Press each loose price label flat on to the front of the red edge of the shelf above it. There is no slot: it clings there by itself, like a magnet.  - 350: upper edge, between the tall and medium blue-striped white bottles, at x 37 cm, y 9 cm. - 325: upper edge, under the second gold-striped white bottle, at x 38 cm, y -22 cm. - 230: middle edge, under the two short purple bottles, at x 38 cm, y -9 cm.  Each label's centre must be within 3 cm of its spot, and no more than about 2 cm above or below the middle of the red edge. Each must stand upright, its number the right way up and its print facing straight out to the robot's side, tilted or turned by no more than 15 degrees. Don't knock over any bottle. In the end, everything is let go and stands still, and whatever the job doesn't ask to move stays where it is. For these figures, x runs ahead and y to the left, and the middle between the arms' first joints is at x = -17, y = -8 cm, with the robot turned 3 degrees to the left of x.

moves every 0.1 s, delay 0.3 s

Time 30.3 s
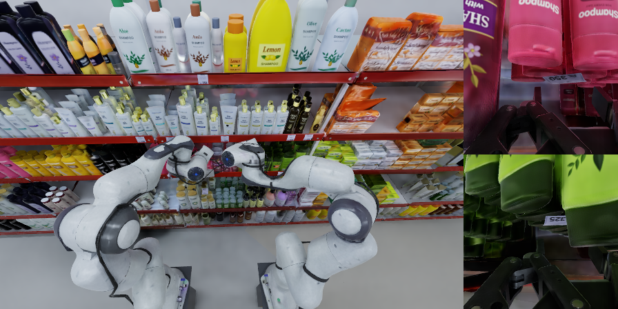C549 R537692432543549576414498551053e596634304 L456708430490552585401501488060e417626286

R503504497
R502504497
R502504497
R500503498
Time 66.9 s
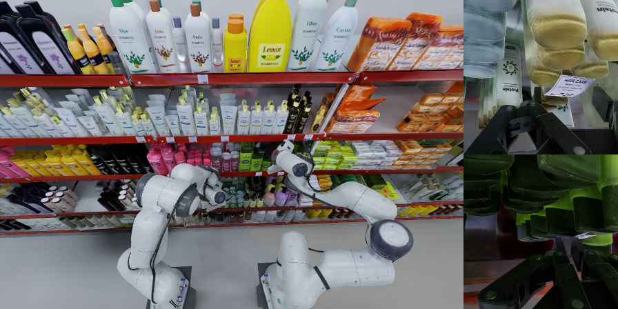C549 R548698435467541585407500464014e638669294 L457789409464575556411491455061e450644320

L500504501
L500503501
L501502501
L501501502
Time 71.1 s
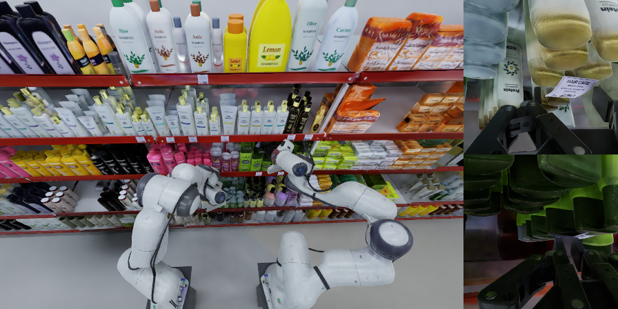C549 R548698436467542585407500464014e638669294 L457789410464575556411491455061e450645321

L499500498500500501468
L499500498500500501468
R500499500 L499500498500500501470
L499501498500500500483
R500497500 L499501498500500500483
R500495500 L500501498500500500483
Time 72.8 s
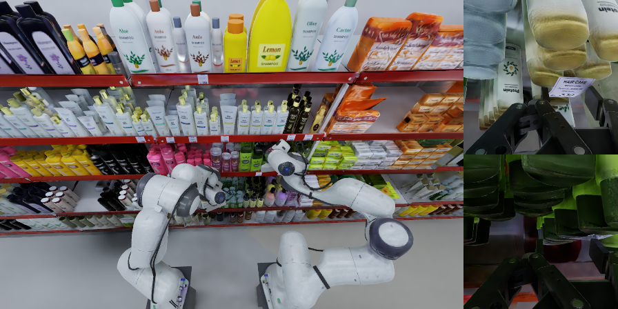C549 R550698437488545588401499486054e635664295 L457789409464575556411490456045e450645321

R496494497497526502500
R494494498497523503500
R493494499497520503500
R493495500498515503500
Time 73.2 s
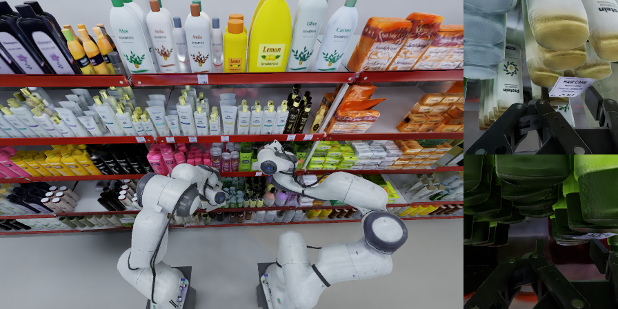C549 R550698438512546588401499515055e628656299 L457789409464575556411490456045e450645321

R494495500498511504500
R497496499498507504500
R500497499498505504500
R502497498498504504500
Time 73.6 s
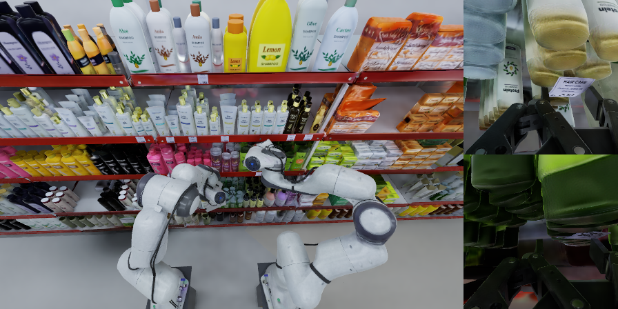C549 R547698438527548583405498532055e619649305 L457789409464575556411490456045e450645321

R502497498498503503500
R501497497498503503500
R501497497498502503500
R500497497498502502500
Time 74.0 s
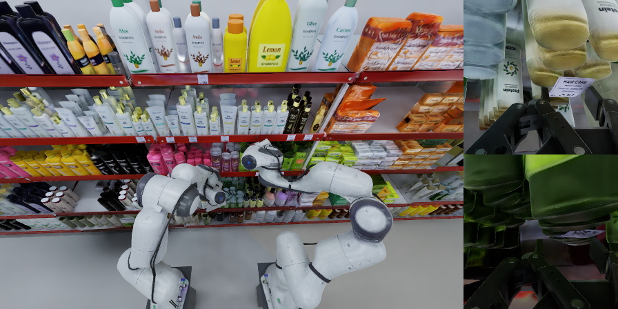C549 R547698438529548583406497535055e617647306 L457789409464575556411490456045e450645321

R499496498
R499497498
R499498499
hold
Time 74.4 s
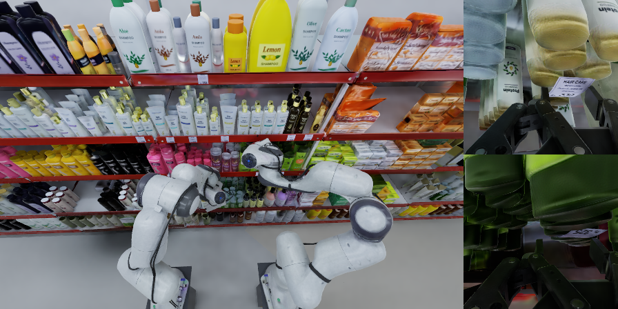C549 R547697438530550581407495537055e617647306 L457789409464574556411490456045e450645321

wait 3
R499499500
R497499501500501500500
R495499502500502500500
R494500502500503500500
R493500503500504500500
R495500504500503500500
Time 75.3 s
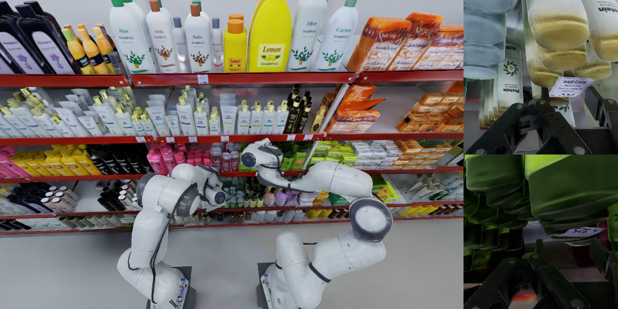C549 R547697437530551580408495538055e616647306 L457789409464574556411490456045e450645321

R497499505501503500500
R499500506
R500500506
R501502506
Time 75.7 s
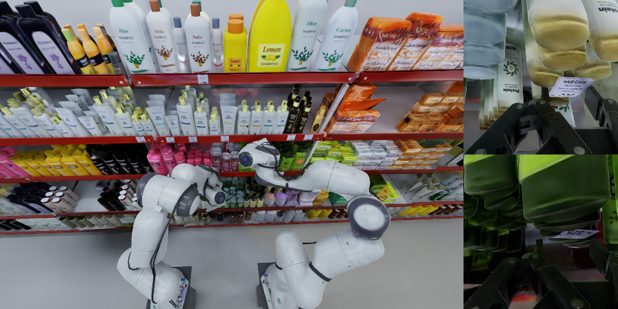C549 R545697437532552579408496539055e615647308 L457789409464574556411490456045e450645321

R501503506
R501503505
R501503504
R502502504
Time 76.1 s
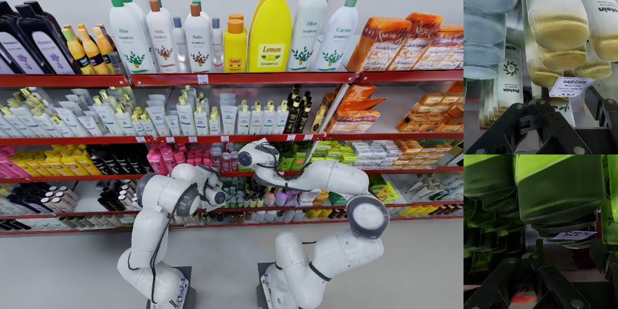C549 R545698437532552579408496540055e615647309 L457789409464574556411490456045e450645321

R502502503
R502502503
R502502503
R501502503
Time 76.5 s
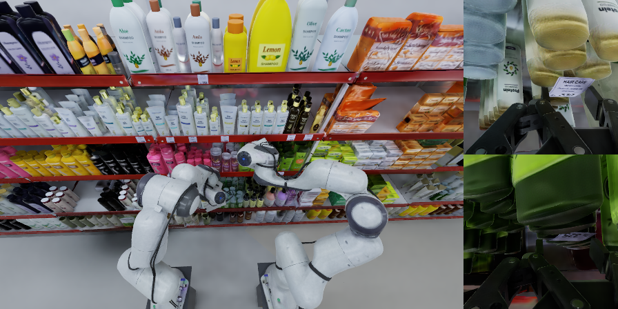C549 R544698437533552579409496541055e614647309 L457789409464574556411490456045e450645321

R500501502
hold
hold
hold
hold
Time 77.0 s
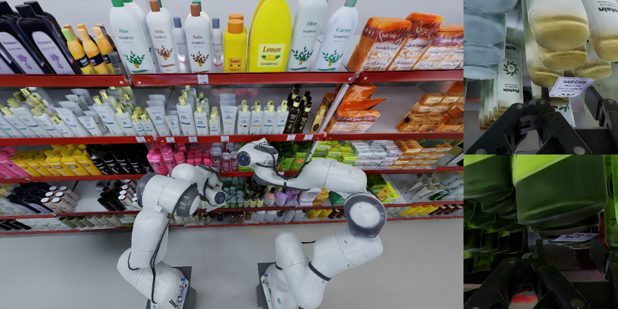C549 R545698438534551579409496542055e613646309 L457789409464574556411490456045e450645321

hold
hold
hold
hold
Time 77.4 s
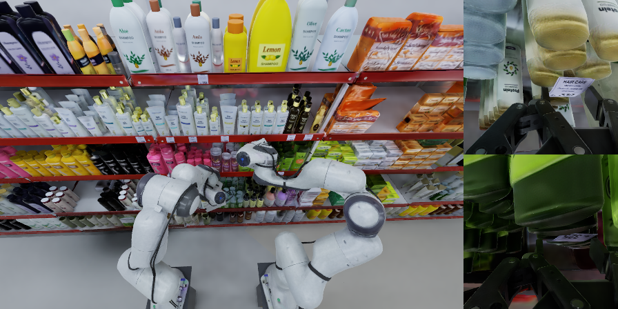C549 R545698438534551579409496542055e612645309 L457789409464574556411490456045e450645321

R501501499
R501502499
R501503499
R500503499
R500503498
R500503498
R500502498
R500502498
R500502498
R500502498
hold
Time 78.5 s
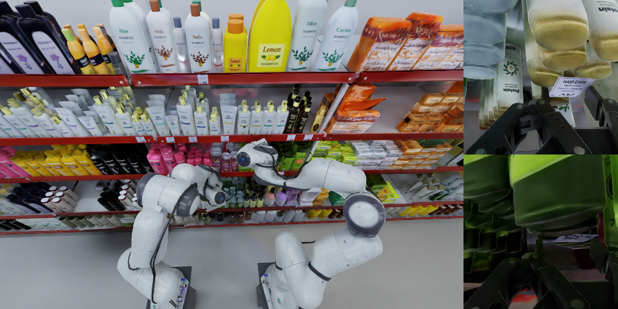C549 R545699438534551579409496542055e612645309 L457789409464574556411490456045e450645321

hold
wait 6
R499499500500500501473
R499499500500500501473
R499499500500500500473
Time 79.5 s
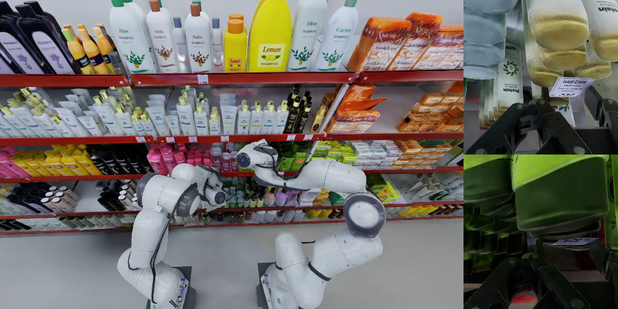C549 R545699438534551579409496542055e612645309 L457789409464574556411490456045e450645321

R500501500499500500488
R501502500499500500488
R501502500499500500488
hold
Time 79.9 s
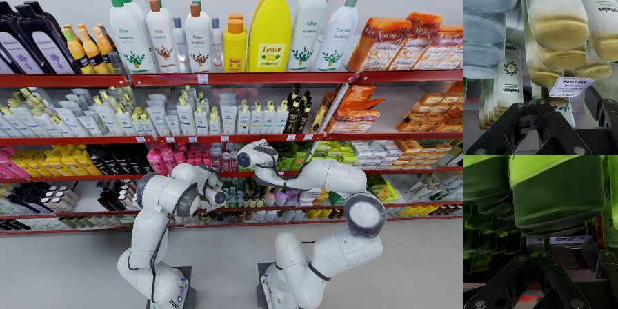C549 R545699438533550580409495541040e613646309 L457789409464574556411490456045e450645321

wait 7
R501499500
R501497499
R505494497500499499490
R510491495502499499490
R514487487504497498490
R515484480506496497490
R512480468509495495490
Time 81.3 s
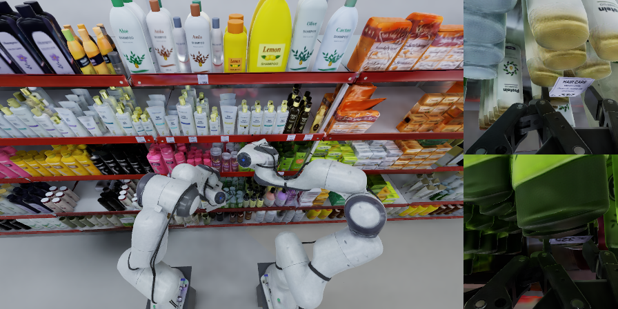C549 R545699438533551579409495541040e613646309 L457789409464574556411490456045e450645321

R507477460510495495490
R500475454511495494490
R496474452513496493490
R496479461511498494490
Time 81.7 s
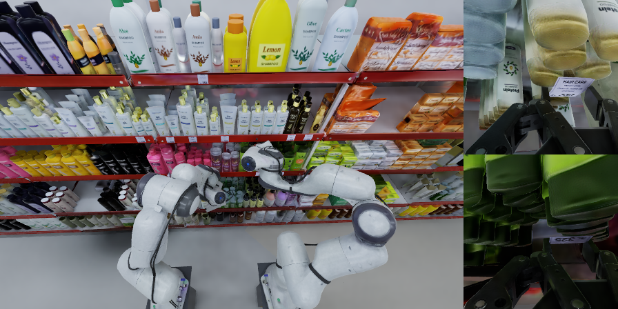C549 R550696433533547582408496540040e618646302 L457789409464574556411490456045e450645321

R493479462513499494490
R490478462515500493490
R489479464516500493490
R485478463519499492490
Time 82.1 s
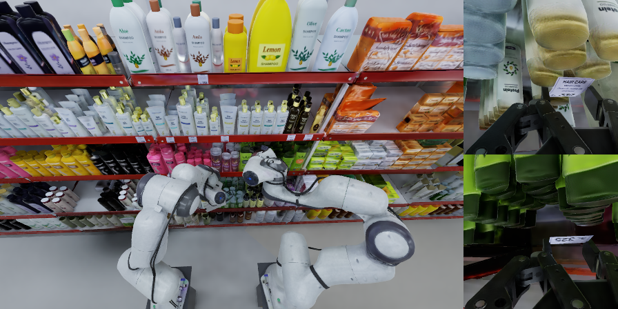C549 R550690422532539587407498535040e623648292 L457789409464574556411490456045e450645321

R483477464522499491490
R482478473525498491490
R481480481527497491490
R481484490528496491490
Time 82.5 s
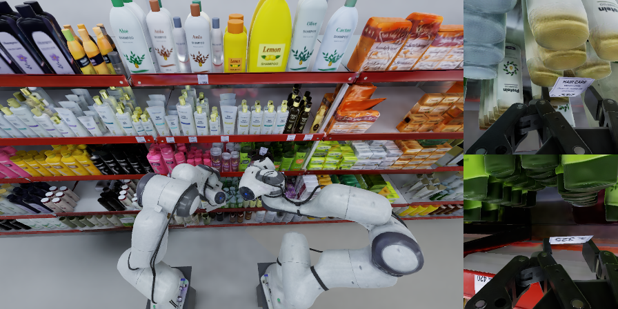C549 R546683411533522592406500534040e624648286 L457789409464574556411490456045e450645321

R479486496528496491490
R477488500528496490490
R475489503529496489490e430452510
R474490506529496489490e420450512
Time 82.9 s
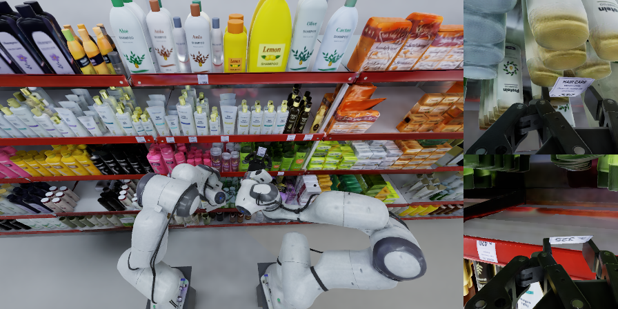C549 R542677404531497595405498531040e622646284 L457789409464574556411490456045e450645321

R473491507529494489490
R475492509528492489490
R478492511528489490490
R483491513527487491490e413470512
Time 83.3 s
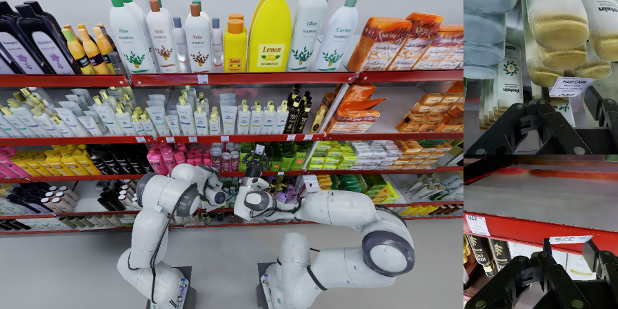C549 R538671403528469591404496528040e612638285 L457789409464574556411490456045e450645321

R486491515526485492490e413476514
R487491516525485493490
R485493516523484492490
R482497515519486492490
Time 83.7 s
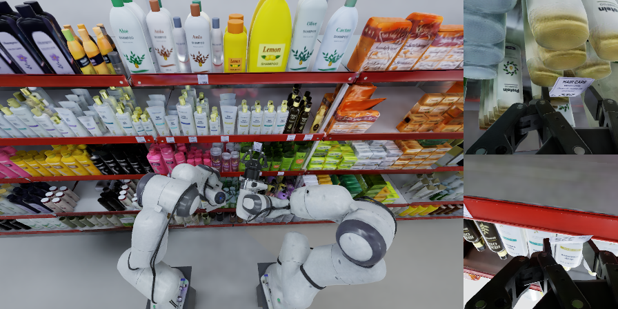C549 R535668403520447582402496521040e597631288 L457789409464574556411490456045e450645321

R481501514515488492490
R481507513509490494490
R482510512504492495490
R484510510501494496490
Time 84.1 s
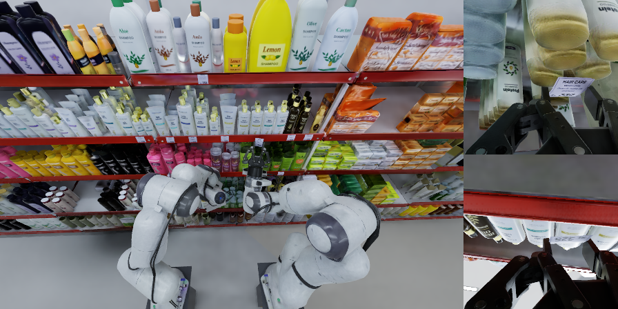C549 R537662405511428569401494510040e579626290 L457789409464574556411490456045e450645321

R488508508501495497490
R490508507500495498490
R490509507500496498490
R491509507500496497490
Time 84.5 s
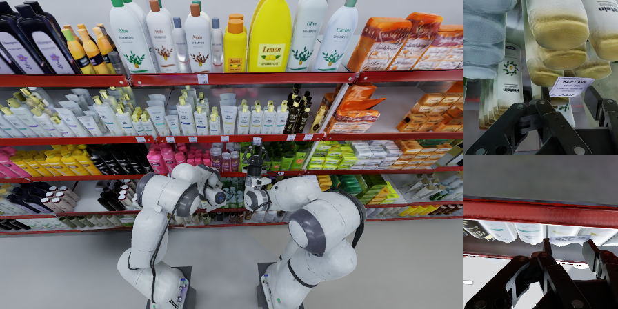C549 R534662406505423564400497505040e568626292 L457789409464574556411490456045e450645321

R492508506500497497490
R494506505
R495502502
R496499499
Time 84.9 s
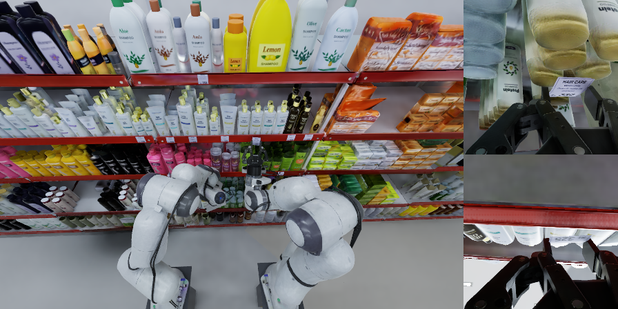C549 R533663407503423564400498502040e566626293 L457789409464574556411490456045e450645321

R497496497
R498496497
R499497497
R499497497
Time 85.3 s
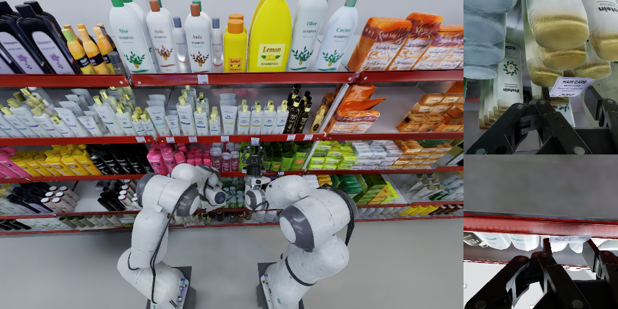C549 R532665409501423564400501502040e563626295 L457789409464574556411490456045e450645321

R499497497
R499497497
R499498497
R499498497
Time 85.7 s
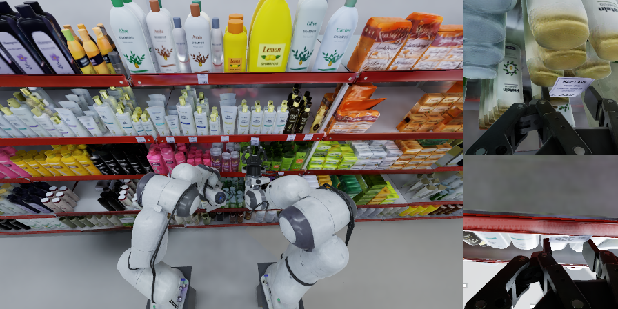C549 R532665408501423564400500502040e563626295 L457789409464574556411490456044e450645321

R499498497
R498498497
R498499498
R498501498
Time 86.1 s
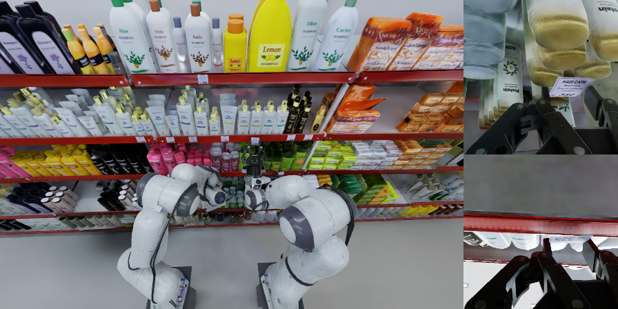C549 R532664408501423564400500501040e563626295 L457789409464574556411490456044e450645321

R497502499
R497502499
R496501500
R496500501
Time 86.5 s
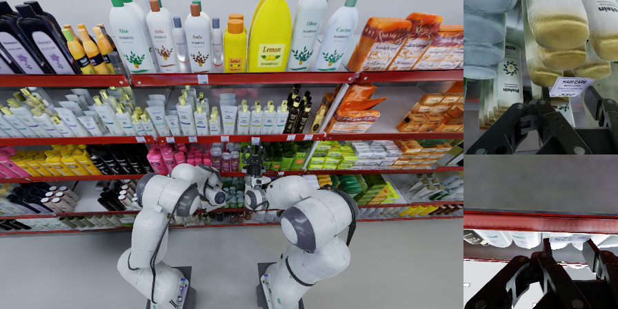C549 R533664408502423563400499501040e564626294 L457789409464574556411490456044e450645321

R496499501
R496499501
R496499502
R496499504
R496499507
R495499510
R495499513
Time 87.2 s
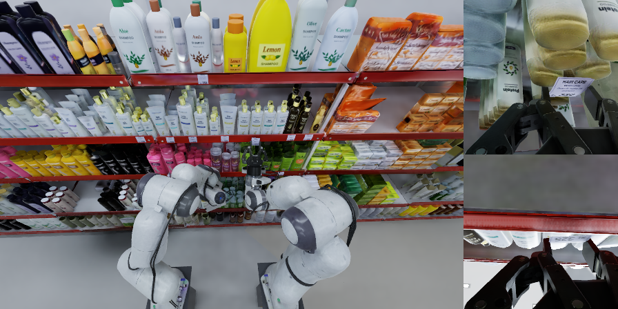C549 R533664408502423564400499501040e564626294 L457789409464574556411490456044e450645321

R492498514
R489498511
R488498511
R488498511502499498490
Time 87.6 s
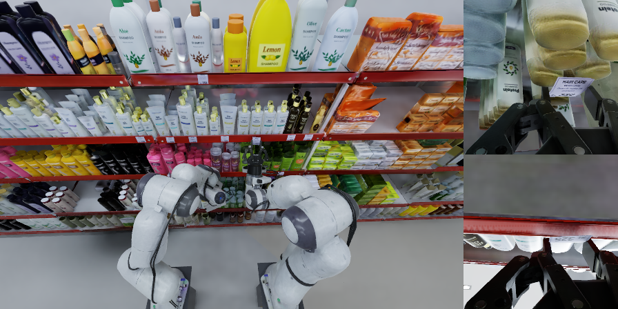C549 R534664410503424565400498502040e565626295 L457789409464574556411490456044e450645321

R489498511502499497490
R489497511503499497490
R489497512502499497490
R489497513502499497490
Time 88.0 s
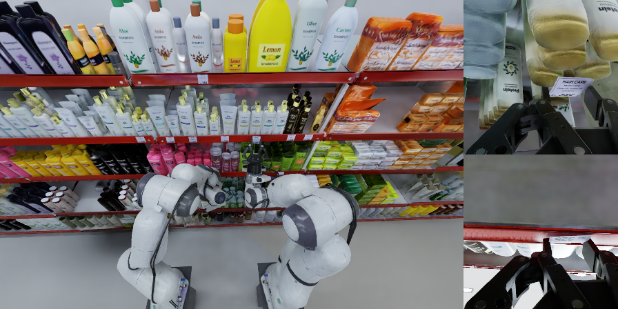C549 R534665411504425566400497502040e565626296 L457789409464574556411490456044e450645321

R489497512502499496490
R489497512502499496490
R489496512501499496490
R489495512501499496490
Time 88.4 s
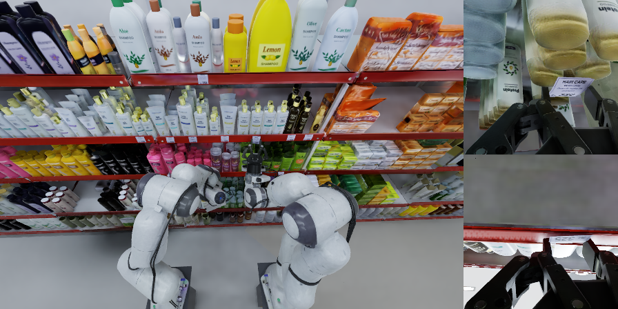C549 R534665412504424565400496502040e565627297 L457789409464574556411490456044e450645321

R490494512502499496490
R490493512502499496490
R490493512502499496490
R490492512501499496490
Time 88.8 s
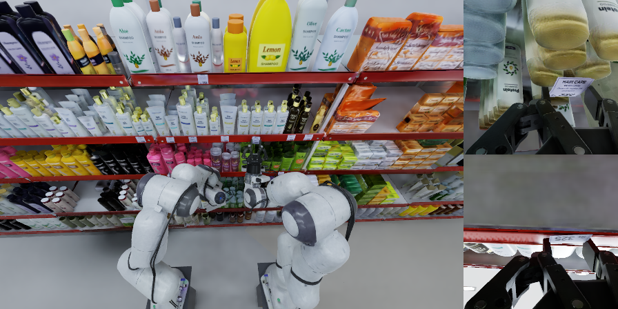C549 R534666412505424565400496502040e565627298 L457789409464574556411490456044e450645321

R490492512501499496490
R491491512501499496490
R491491512502499496490
R491491512502499496490
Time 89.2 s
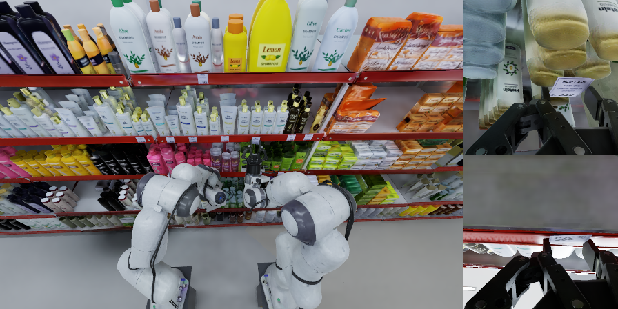C549 R533666412504424565400496502040e565627299 L457789409464574556411490456044e450645321

R493490510501500496490
R495490507501500496490
R495490507501500496490
R495490507501500496490
R495490507501500496520
R495490507502500497520
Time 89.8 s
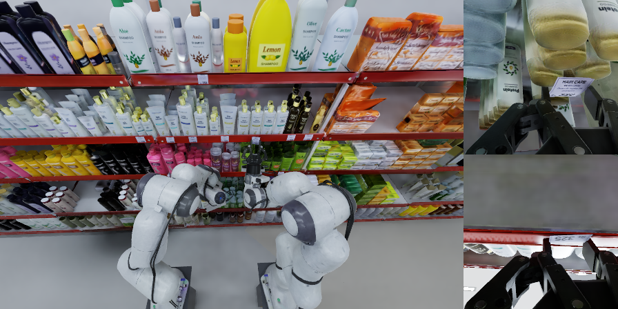C549 R533666412504424565400496502040e565627299 L457789409464574556411490456044e450645321

R495490507502500497520
R494491507502500497512
R491491506503499497500
R492491506502499497500
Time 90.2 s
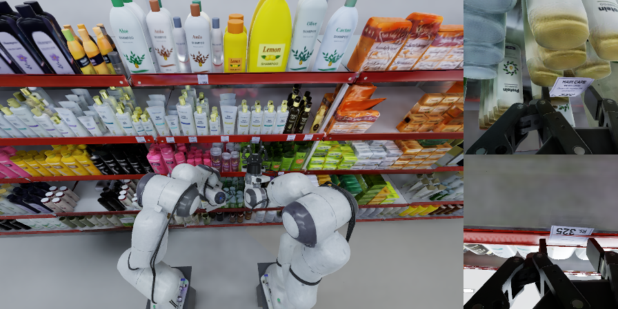C549 R534666412504425566400496502054e565627298 L457789409464574556411490456044e450645321

R492492506502500497500
R492492506502500497500
R493493506502500497500
R494494506502500497500
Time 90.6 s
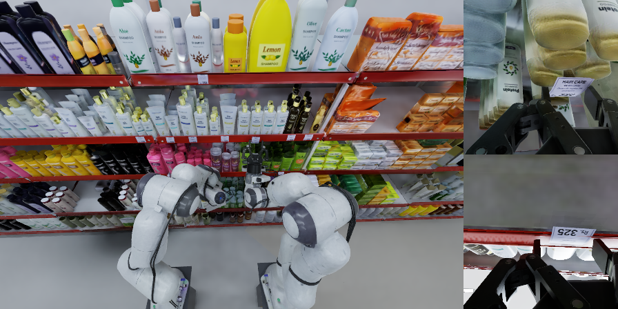C549 R534666412504425566400496502060e565627297 L457789409464574556411490456044e450645321

R494495506502500497500
R495495503502500497500
R495496500502500497500
R496499491500500497500
R498501483498501497500
R504507474492503498500
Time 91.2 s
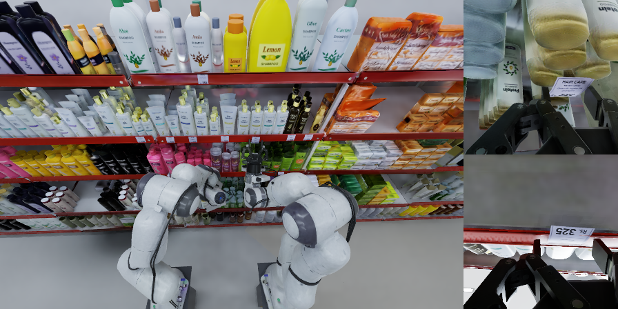C549 R534665412504424565400496502060e565627297 L457789409464574556411490456044e450645321

R513513465487505500500
R526513461481507503500
R536511458477508505500
R546509461474507507500
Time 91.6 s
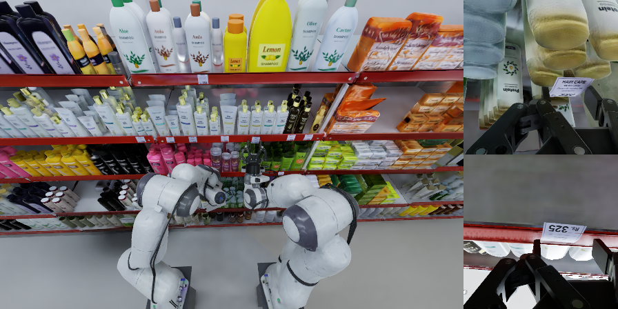C549 R532666411502427568400501504060e568626294 L457789409464574556411490456044e450645321

R553508462474506508500e603538395
R556508463474506509500e585549387
R557510464474506508500
R560515467474509509500
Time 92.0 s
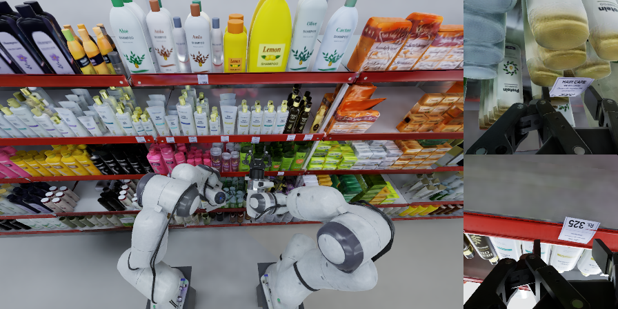C549 R537671407506441581401503510060e585627283 L457789409464574556411490456044e450645321

R561522472474510511500
R553526476477511513500e515544436
R544530480479510515500e504533451
R537531484481510515500
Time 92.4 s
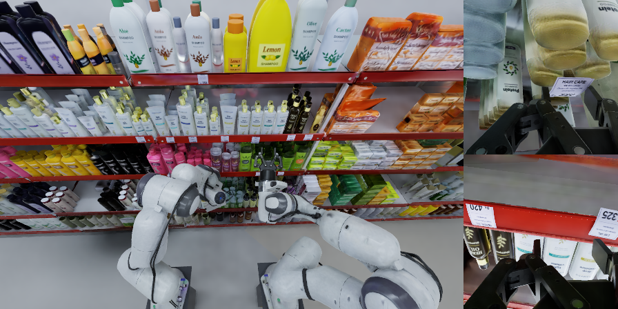C549 R551669401507464593401508511060e606640252 L457789409464574556411490456044e450645321

R531531488482509515500
R527529490484509515500
R523525491486508515500
R520523492488507515500
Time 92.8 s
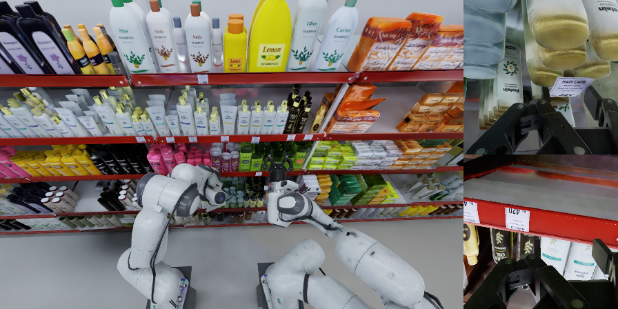C549 R561670397512478597402510514060e609650237 L457789409464574556411490456044e450645321

R518522492488507515500e492506487
R519522492488507516500e490505487
R519521492488507516500
R518519493489507516500
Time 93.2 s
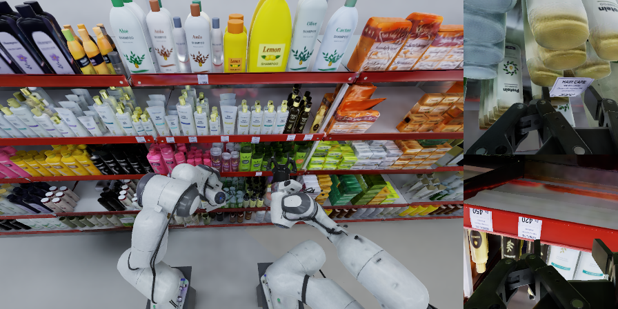C549 R565672396514485598402511516060e607652232 L457789409464574556411490456044e450645321

R514518493491507515500
R510517494493506515500
R506517494494506515500
R506517494494506516500
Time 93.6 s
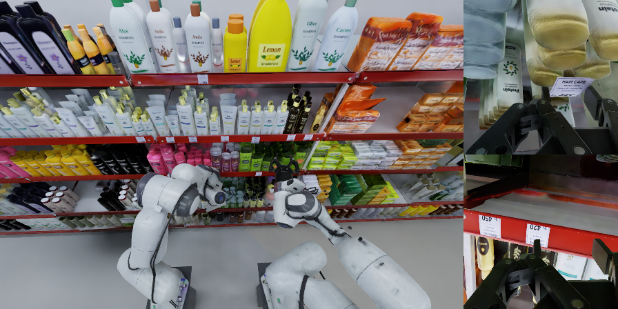C549 R569674395516491598402512517060e604652230 L457789409464574556411490456044e450645321

R506517494494506516500
R506517494494506516500
R505516494494505514500
R505515494495505513500
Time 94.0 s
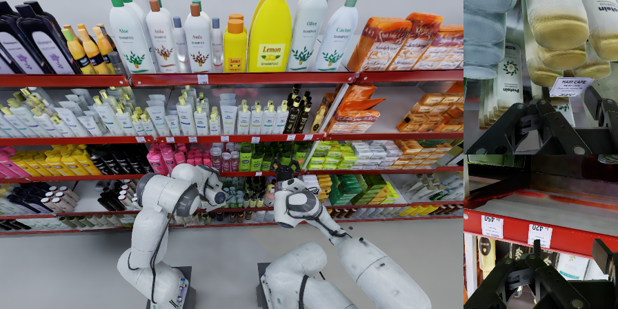C549 R569674395516492598402512517060e603652229 L457789409464574556411490456044e450645321

R505513495496504511500
R504510496497503510500
R505507498498503508500
R505505499498503506500
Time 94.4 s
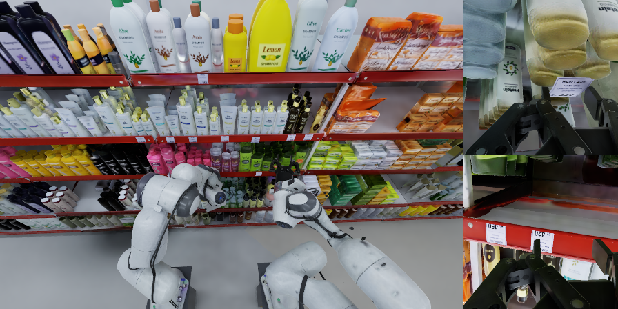C549 R570675394519495598402508519060e603653229 L457789409464574556411490456044e450645321

R504504501499502504500
R503502501
R502502502
R501501501
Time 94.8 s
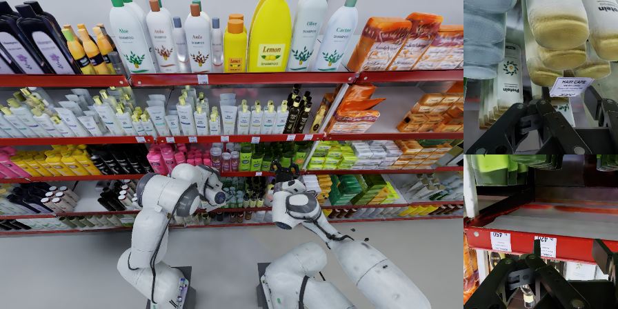C549 R570677393521499598402502521060e604654228 L457789409464574556411490456044e450645321

hold
hold
hold
hold
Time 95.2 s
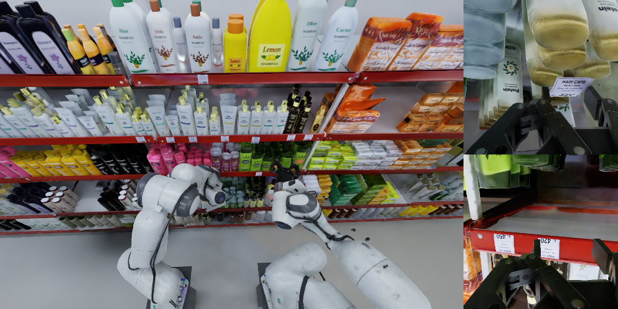C549 R571678393522499598402501522060e604654228 L457789409464574556411490456044e450645321

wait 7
L501498499
L501495498
L503486494
L506477490
L510465485499501501490
L513455482499502502490
L514451481497510507490
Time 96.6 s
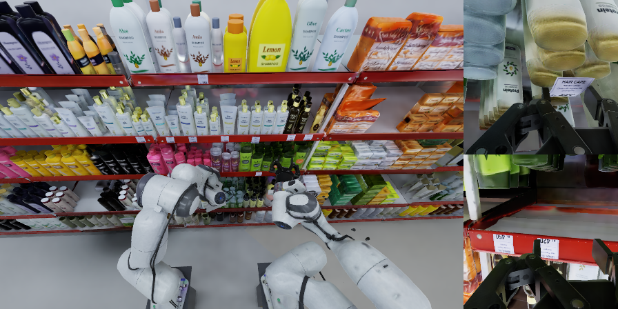C549 R571678393522500598402500522060e604654228 L457789409464574556411490456044e450645320

L515452482495518511490
L514457483492527516490
L513463485489532520490
L514467488488536522490
